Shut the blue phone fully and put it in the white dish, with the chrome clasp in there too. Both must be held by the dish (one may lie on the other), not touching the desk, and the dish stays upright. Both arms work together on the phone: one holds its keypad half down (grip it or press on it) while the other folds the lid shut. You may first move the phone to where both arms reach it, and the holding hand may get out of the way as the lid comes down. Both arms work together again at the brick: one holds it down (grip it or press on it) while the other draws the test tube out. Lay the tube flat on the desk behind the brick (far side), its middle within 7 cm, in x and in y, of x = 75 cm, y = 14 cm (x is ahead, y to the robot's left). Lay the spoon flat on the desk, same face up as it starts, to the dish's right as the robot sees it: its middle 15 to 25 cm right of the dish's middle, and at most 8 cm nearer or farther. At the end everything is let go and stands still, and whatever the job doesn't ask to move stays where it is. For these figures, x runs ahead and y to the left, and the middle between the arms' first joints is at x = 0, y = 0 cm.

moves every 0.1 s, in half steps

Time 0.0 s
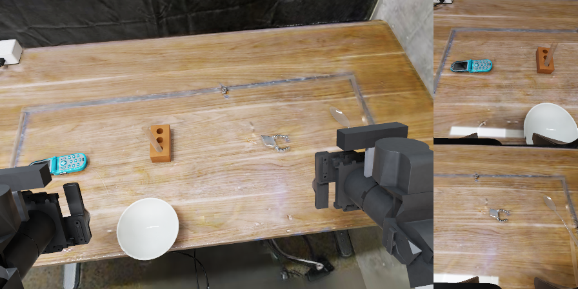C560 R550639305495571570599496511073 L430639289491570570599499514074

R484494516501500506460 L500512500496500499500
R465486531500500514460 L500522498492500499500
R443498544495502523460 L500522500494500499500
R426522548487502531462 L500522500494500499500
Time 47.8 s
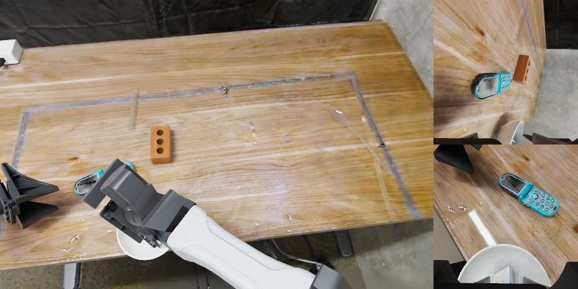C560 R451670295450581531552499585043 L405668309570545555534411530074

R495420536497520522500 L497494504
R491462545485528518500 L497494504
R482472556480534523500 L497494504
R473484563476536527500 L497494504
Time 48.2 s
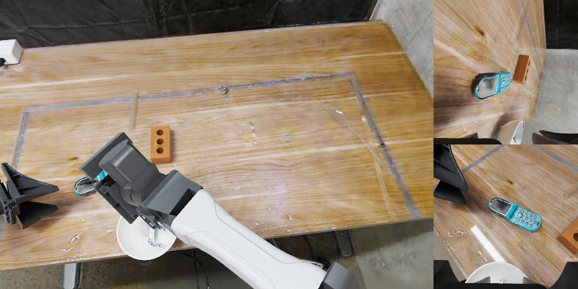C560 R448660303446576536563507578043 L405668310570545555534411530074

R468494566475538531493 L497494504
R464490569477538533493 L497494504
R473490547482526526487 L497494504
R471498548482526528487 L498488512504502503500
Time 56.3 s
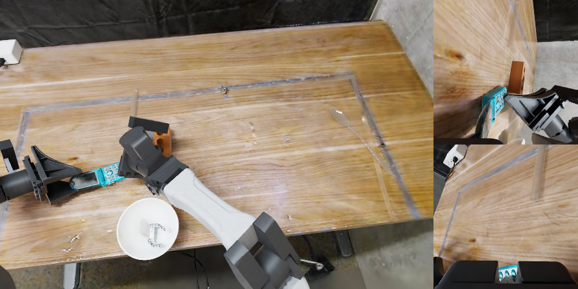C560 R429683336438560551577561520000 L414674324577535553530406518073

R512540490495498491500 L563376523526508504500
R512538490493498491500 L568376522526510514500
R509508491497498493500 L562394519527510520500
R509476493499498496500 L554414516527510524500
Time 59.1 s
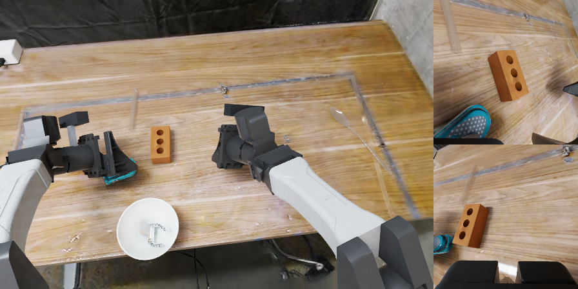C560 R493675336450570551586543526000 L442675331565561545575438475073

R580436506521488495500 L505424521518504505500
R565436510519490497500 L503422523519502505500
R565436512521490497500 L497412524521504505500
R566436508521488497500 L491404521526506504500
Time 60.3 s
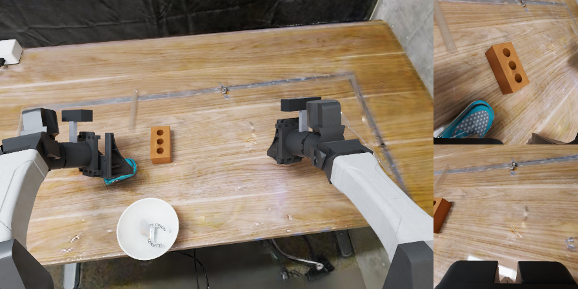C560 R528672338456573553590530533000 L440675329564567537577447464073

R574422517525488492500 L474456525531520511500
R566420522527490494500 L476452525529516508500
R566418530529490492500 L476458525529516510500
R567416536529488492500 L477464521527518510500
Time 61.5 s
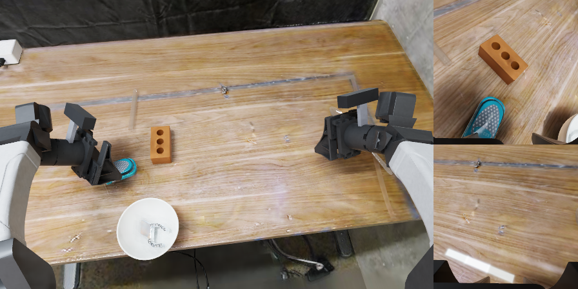C560 R563671341462575554590517539044 L434674328563571531569468435073

R587458529520488489500 L475464521529520512500
R573458529522490489500 L476464523527516510500
R575458529522490489500 L476464523527516508500
R577458527520488489500 L475466521525518510500
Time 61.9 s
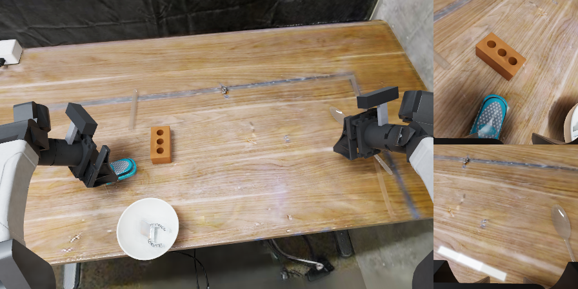C560 R575671341464575555590513541044 L431674327561573529563476426073

R589456529520488487500 L473466520527520510500
R575458527522490487500 L476466523525516508500
R575460527522490487500 L476464523527516508500
R577462525520488487500 L477464521527518510500
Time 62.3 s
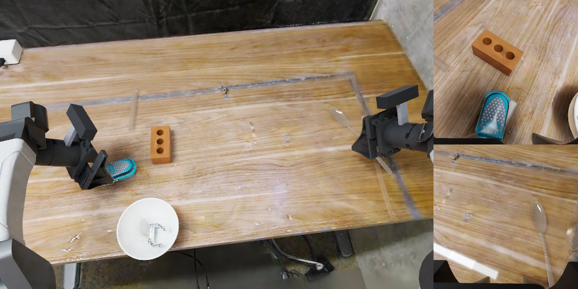C560 R586670342466575556590508543044 L429675327560575527557484419073

R589462527520488487500 L475464519527520512500
R577462525520490487500 L477464521525516508500
R575464525520492487500 L476464523525516508500
R567464524520490487500 L477464521525514508500
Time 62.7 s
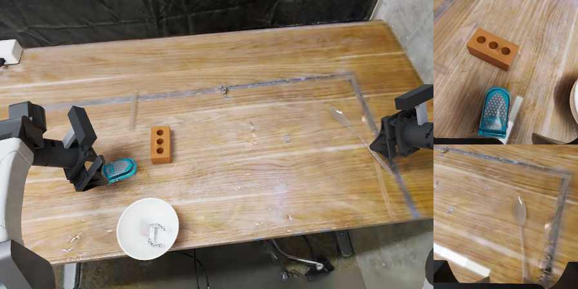C560 R598671343468575557589503545044 L427674326559577526549492413073

R563464525518490488500 L479464521525514508500
R554466520518492490500 L483464522521510505500
R545466521518494490500 L485462518520508503500
R538464520516492490500 L485458518518506503500
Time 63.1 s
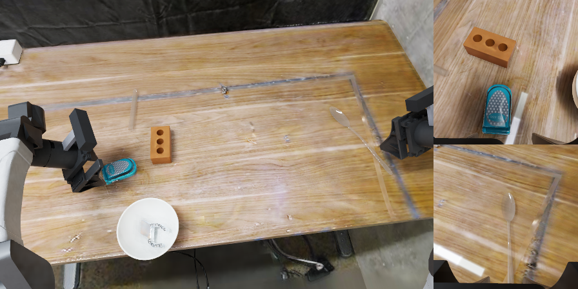C560 R605672344469575558588500547044 L425675326557578525544497410073

R524470518513494494500 L487464516516502498500
R514476516513494496500 L491470517515500496500
R508480513510496497500 L494476515511498496500
R504486511508496499500 L496480512509498493500
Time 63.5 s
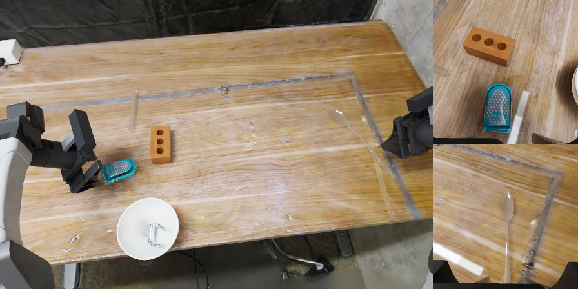C560 R606672344469575558588500548044 L425675326557578525542498409073

R501490510506496499500 L499484510507498493500
R499496508506496501500 L499490508507498493500
R497498508 L499492506505498493500
R499496506 L499488508507498493500
R499492506 L498480512509498493500
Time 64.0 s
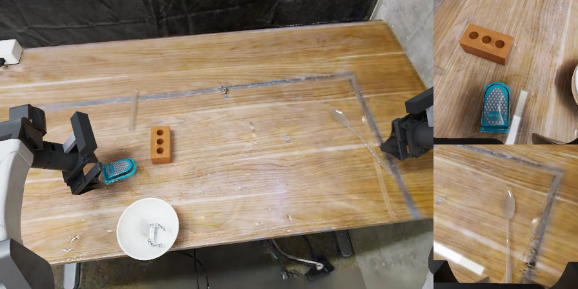C560 R605673343469576557588500548044 L425677325557579524542497409073

R503486508506498499500 L498480512509498493500
R503486508506498499500 L498476514509498493500
R503484508506498499500 L498476514509496493500
R505484509506498499500 L498476514509496493500
R505484509506498499500 L498476514509496493500
R505484509506498499500 L498476514509496493500
R505484509506498499500 L498476514509496493500
R505484509506498499500 L498476514509496493500
R505484509506498499500 L498476514509496493500
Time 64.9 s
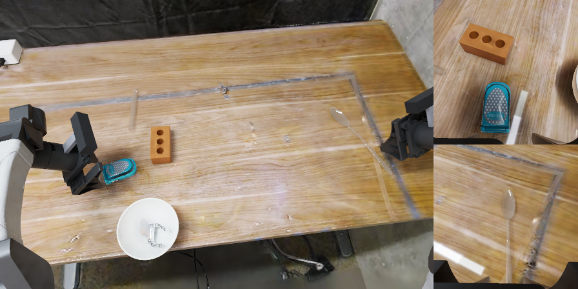C560 R605674343468576557588501548044 L425677326557578524542497409073

R503484508506498499500 L499478510507498493500
R503484508506498499500 L501478508507498493500
R503486508506498499500 L503480508507498495500
R503486508 L505480509507500497500
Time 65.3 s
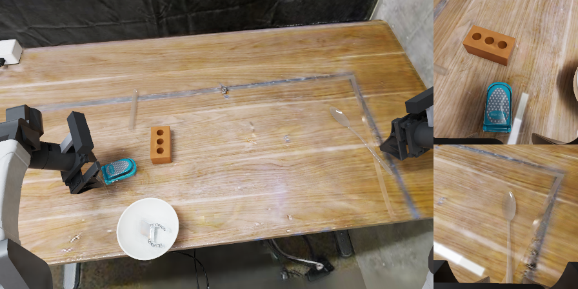C560 R605673344468575557588501548044 L424676326558577526543498410073

R503488508 L503482507
R503488508 L503482507
R503488507 L503482507
R503488507 L503482507
R503488507 L503482507
R503488507 L503482507
R503488507 L503482507
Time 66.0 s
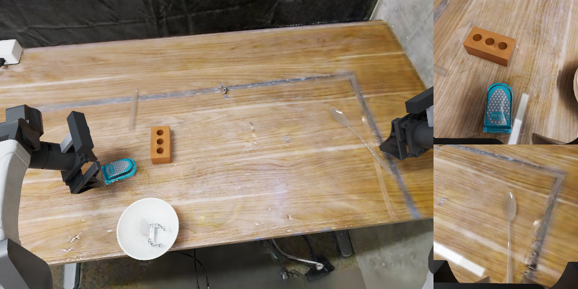C560 R605673344467575558587501549044 L425676326559577526542498409073

R503488507 L503482507
R503488507 L501484506
R501490506 L501484506
R501492504 L501486504
R502494502 L499486504
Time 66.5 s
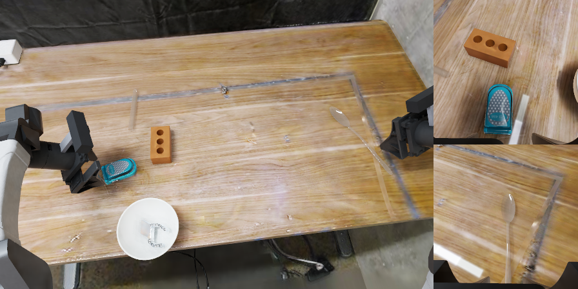C560 R605673344467574558587500549044 L425676327559576526542498409073

R502494502 L499486504
R502494502 L499486504
R502494502 L500488502
R502494502 L500488502
R502494500 L500488502
R500496500 L500488502
R500496500 L500488502
L500488502
L500490502
L500490502
L500490502
L500490502
L500490502
R495506507 L514488514506502501500
R491514517 L526486526508506501500
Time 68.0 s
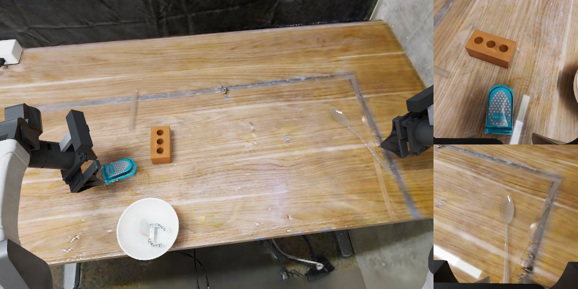C560 R606672345468574560587498549044 L425675327559576527542500409073

R483530534500502498500 L539498538510512503500
R476546551500502500500 L552518546510516503500
R469554562498504500500 L562558535500516500500
R470556564498506500500 L561586527494516499500
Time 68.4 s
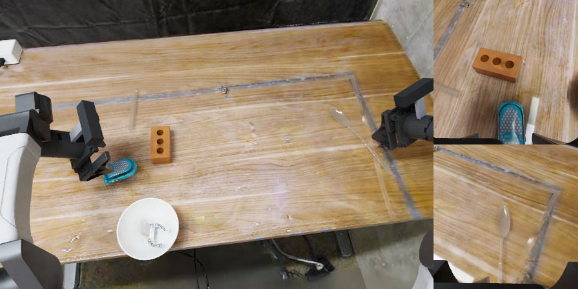C560 R602676355468571563586494550044 L431673334560575529537507407073

R481552548498508500500 L545594509486510498500
R491546531496508501500 L533588495484504498500
R498542516492508501500 L526578490484502498500
R503534510492508501500 L521564483484500498500
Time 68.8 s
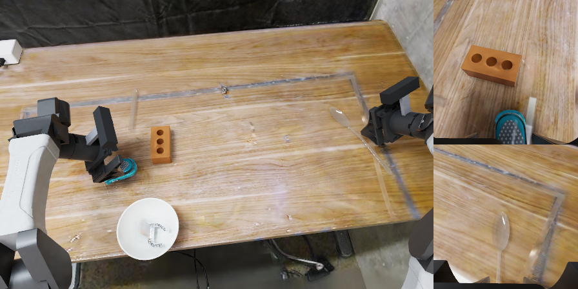C560 R600681360469570564587493550044 L434681336561575526535504406073

R499532508494506501500 L521562481484500498500
R497532510496504499500 L522562485486502498500
R495528507496504499500 L520554485488502498500
R496530501492504501500 L518548486488502498500
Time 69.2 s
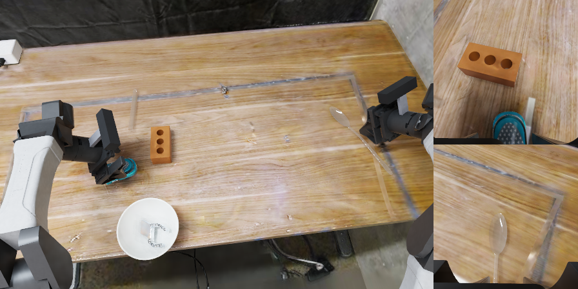C560 R600682362469570565587492549044 L435684336561575526535504406073

R495536493490504503500 L515548482488502498500
R496542487488506502500 L511542483488502498500
R494542483487506504500 L508542485488502498500
R493546481485506504500 L506540487490502499500
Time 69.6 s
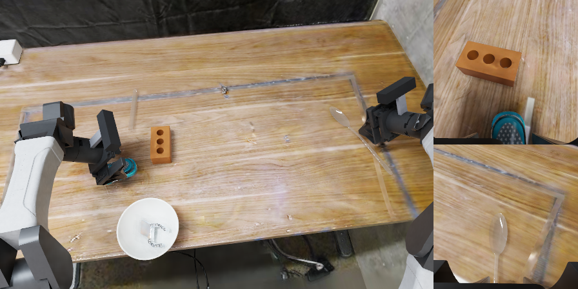C560 R600683362469570565587492549044 L435685335561575525535503406073

R491552476483504504500 L504538486490502499500
R490558474481504505500 L504538486492502499500
R488562470481504505500 L504538488492502499500
R488562470481504505500 L506538487492502499500
R488558472481504505500 L506538487492502499500
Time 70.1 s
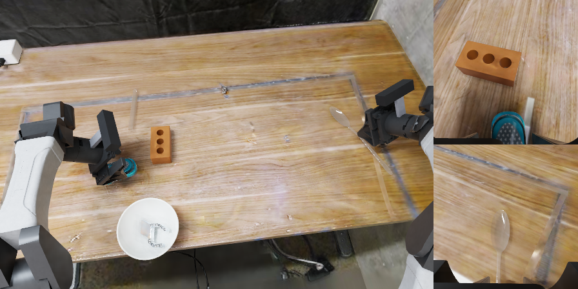C560 R599684361469571564587494549044 L435685335561575525535503406073

R491548478485504504500 L506538487490502499500
R491546480485504504500 L506536487490502499500
R491546478485504504500 L506536489492502499500
R491546478485504504500 L506536489492502499500
R491546478485504504500 L506536487492502499500
R491546478485504504500 L506536487492502499500
R491546480485504504500 L506536487492502499500
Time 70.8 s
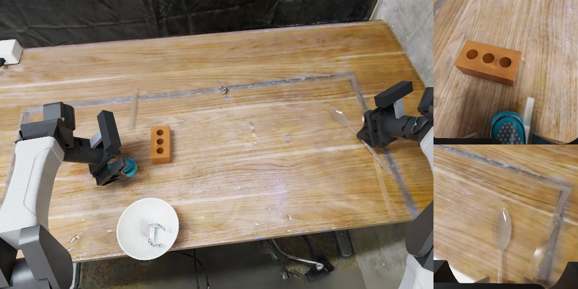C560 R599686360469572562587496549044 L435685335561575525535503406073

R494538485488504502500 L506536487492502499500
R496526489492502501500 L506536487492502499500
R497518490494502501500 L506530489492502499500
R497516492494502501500 L505522495
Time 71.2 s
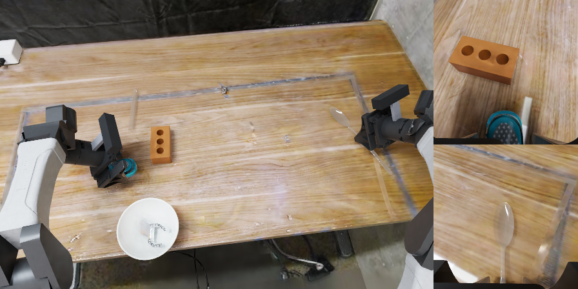C560 R598689359469573561588497548044 L436687334561575523535500406073

R497514492 L503516496
R497512493 L503512496
R497512493 L502508498
R497512493 L502508498
R497512493 L502508498
R497512493 L502508498
R497512493 L502508498
R497512493 L502508498
R497512493 L502508498
R497512493 L502508498
R497512493 L502508498
R497510493 L502508498
R497510493 L502508498
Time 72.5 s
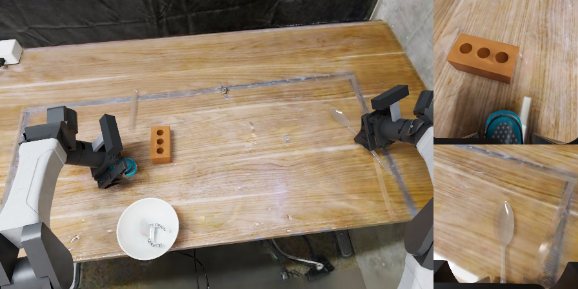C560 R598689359469573560588497548044 L436689334562575523535500406073

R497510495 L500508498
R499508496 L500504498
R499508496
R499508496
R499510496498500502494 L500502500500500500494
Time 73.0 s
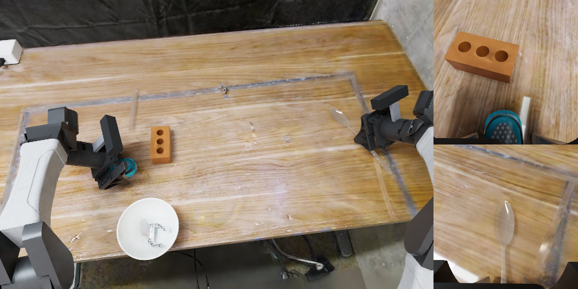C560 R598689359469574560588498548042 L436689334562576522535499406072

R499512496498500502494 L500504500500500500494
R499518496498500502488 L500508500500500500488
R499520496498500502492 L500510498500500500488
R498520498498500502488 L500512498500500500488
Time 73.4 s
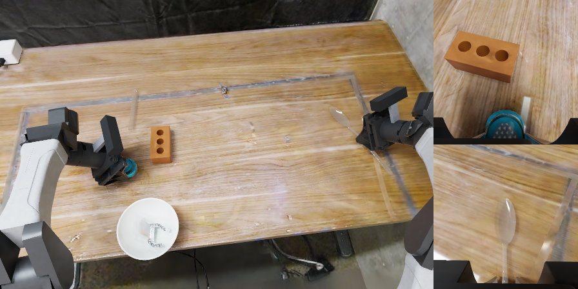C560 R598690358469574560588498548025 L436690334562575523535499406051

R500518500498500500489 L502508498498500500488
R500514500500500500494 L500508498498500502494
R500514500500500500493 L498508498498500502488
R498510498498500502491 L498508498498500502494
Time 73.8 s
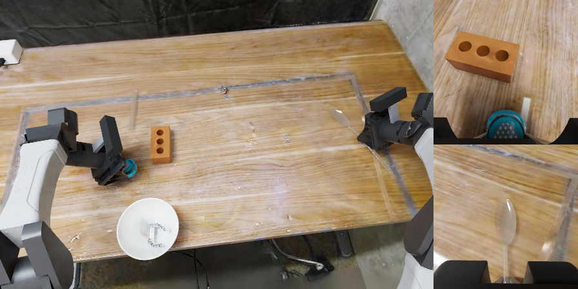C560 R598691359469573560588498548007 L436690334562575523535499406047

R501506496498500500495 L498508498500500502494
R504476501503500496495 L498500500500500502494
R505446507507500495495 L497490504502500502504
R506420511511500494495 L497482506
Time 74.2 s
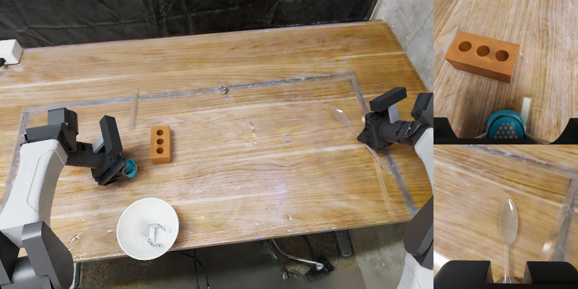C560 R597691358468574559588499548006 L436690334562575523535499406047

R492410501511500494504 L499452510507500505500
R479400493515500492500 L497424518513498506500
R471396488515500492500 L497410524519498507500
R455402479515500494500 L507404509515496506500
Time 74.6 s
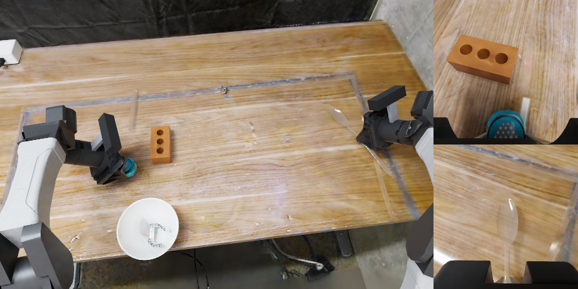C560 R593685356469574560587498548006 L436687334562575522535499406047

R443418473515502496500 L515400492511496506500
R433434462510502497500 L523392479509496505500
R427442459508500499500 L526388475509494505500
R429444459508498497500 L524394473508490503500
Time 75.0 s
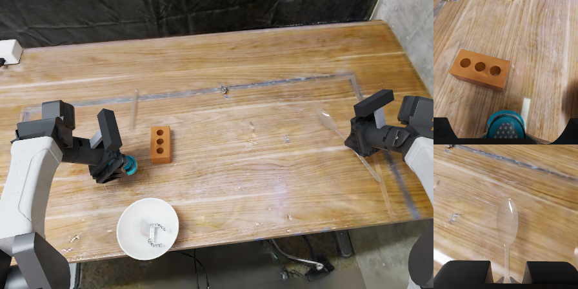C560 R581682349468573560587497550006 L439678331562575524536500407047

R431442460508496497500 L520400475508488503500
R455444473510498497500 L513418484510490503500
R453446475512490498500 L513420480509488505500
R447450472513484496500 L518422472508488503500
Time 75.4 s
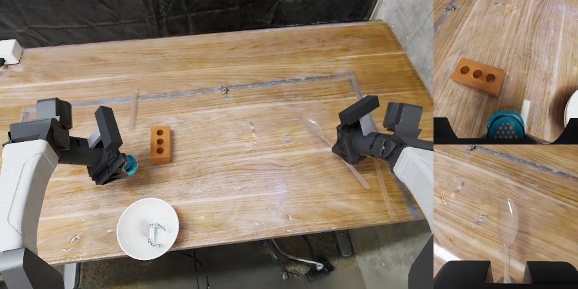C560 R572680342465573558585498553006 L441671327561575527540501408047

R435452462513478496500 L522416463508488503500
R443450475515478496500 L518420474510490503500
R443450473514476498500 L518422470510488503500
R440454469512474498500 L521428467508488503500
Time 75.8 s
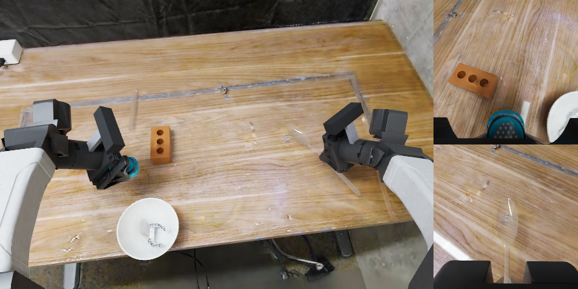C560 R562679336460574554579497561006 L444665322559575529543501410047

R429460457510470499500 L525430455506486503500
R436460464510474499500 L521434467508488503500
R436460464512472500500 L524438463508488503500
R435460462512472500500 L524446457508488501500
